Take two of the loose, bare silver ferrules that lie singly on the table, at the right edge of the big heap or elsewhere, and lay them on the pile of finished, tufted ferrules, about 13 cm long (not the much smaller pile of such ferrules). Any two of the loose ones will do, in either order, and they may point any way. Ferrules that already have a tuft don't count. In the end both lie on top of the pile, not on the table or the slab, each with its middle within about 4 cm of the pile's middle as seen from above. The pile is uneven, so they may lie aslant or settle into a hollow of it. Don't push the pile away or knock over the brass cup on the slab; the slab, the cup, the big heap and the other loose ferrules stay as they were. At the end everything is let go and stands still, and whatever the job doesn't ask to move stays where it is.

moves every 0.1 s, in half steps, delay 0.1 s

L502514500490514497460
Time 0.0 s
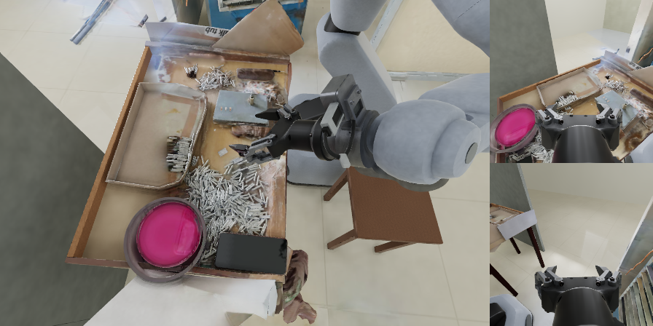C564 R522610594429559461453502588090e645580570 L504606318432558545556502583090e630580329

L504528501479528495460
L504544501471538492460
L506556499465544489460e457428462
L506560499463548489465e453422461
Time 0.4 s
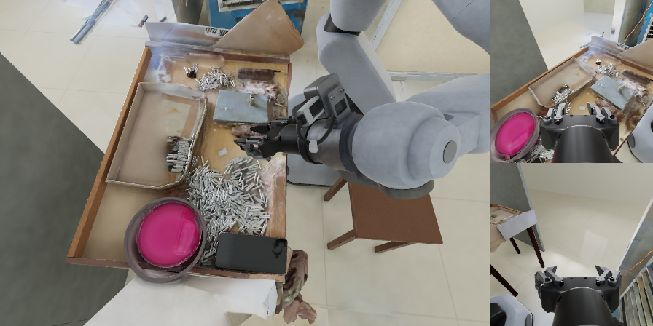C564 R522610594429559461453502588090e645580570 L504615319447570548577515563035e624574324

L510560497464548487478
L508558497464548487492
L506556501465548489500
L506556503465548489500e454456481
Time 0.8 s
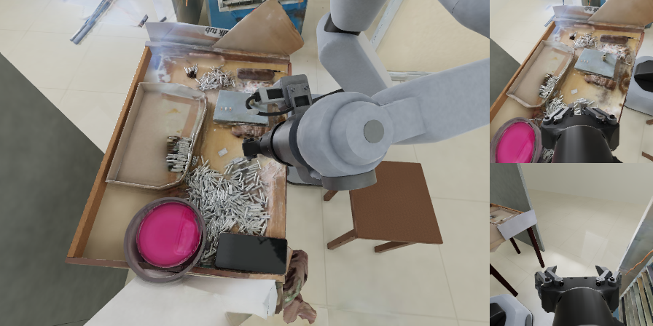C564 R522610594429559461453502588090e645580570 L506627318470586541594521526013e614563318

L508558503463548489500e456454484
L508556503463550489500
L507556505465550489500
L505550507465550489500
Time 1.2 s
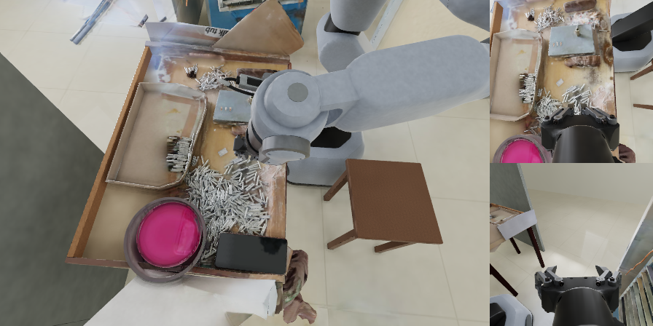C564 R522610594429559461453502588090e645580570 L507638317488597523598515487013e605557315

L507548509465550489500
L505536509471542492500
L505528509475536492500
L503514507486520496500
